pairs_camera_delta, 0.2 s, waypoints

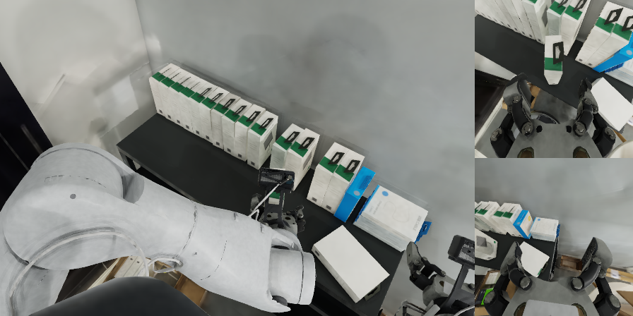R 381 181 575, 43 -49 76, 89 36 -27, 120. L 90 112 726, 11 -29 95, 99 10 -8, 90. Camera 812, 0 -62 -78

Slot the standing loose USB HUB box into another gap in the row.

L: position x=+2 y=+1 z=+19 rotation rx=-0.5 ry=+0.1 rz=+0.1 grip=-10
